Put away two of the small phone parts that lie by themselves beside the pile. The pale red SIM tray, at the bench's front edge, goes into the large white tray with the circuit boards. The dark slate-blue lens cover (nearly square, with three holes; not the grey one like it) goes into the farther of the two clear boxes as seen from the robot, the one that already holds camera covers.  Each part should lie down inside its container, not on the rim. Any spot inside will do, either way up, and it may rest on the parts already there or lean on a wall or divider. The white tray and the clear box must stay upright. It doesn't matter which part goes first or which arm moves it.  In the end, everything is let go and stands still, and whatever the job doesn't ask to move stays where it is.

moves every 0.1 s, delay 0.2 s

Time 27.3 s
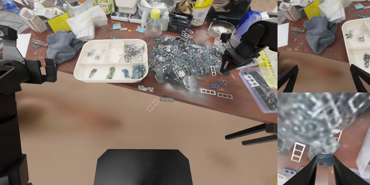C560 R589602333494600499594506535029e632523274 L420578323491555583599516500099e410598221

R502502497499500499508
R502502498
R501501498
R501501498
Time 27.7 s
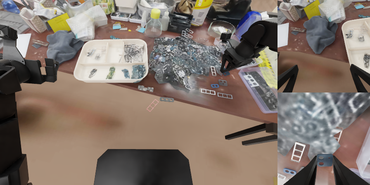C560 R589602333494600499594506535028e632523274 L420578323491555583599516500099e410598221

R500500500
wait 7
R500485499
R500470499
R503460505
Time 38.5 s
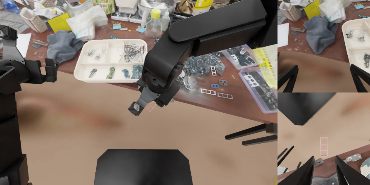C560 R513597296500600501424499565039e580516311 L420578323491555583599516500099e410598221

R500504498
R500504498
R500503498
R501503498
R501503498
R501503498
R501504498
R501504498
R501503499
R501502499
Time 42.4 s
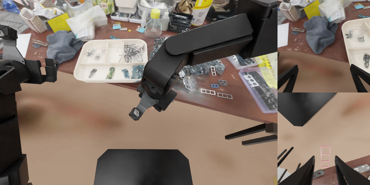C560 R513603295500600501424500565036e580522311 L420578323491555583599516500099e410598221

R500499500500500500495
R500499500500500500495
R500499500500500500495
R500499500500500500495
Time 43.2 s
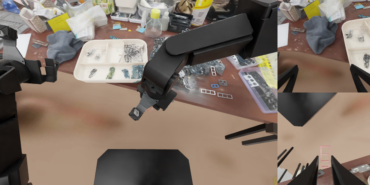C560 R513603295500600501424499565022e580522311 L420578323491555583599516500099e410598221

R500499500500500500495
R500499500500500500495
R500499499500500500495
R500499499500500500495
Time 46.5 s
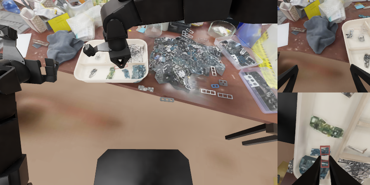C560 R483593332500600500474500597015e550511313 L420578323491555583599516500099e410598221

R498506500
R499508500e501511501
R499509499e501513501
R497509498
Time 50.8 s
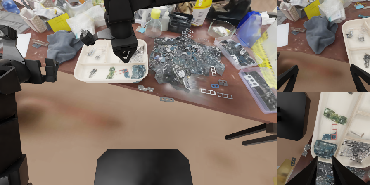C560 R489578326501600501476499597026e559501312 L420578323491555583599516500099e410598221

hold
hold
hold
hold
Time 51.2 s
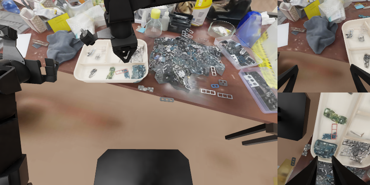C560 R489578326501600501476499597026e559501312 L420578323491555583599516500099e410598221

hold
hold
hold
hold
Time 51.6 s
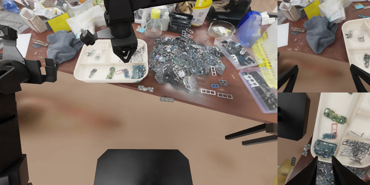C560 R489578326501600501476499597026e559501312 L420578323491555583599516500099e410598221

hold
hold
hold
hold
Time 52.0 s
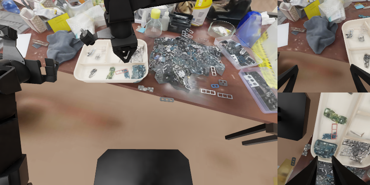C560 R489578326501600501476499597026e559501312 L420578323491555583599516500099e410598221

done
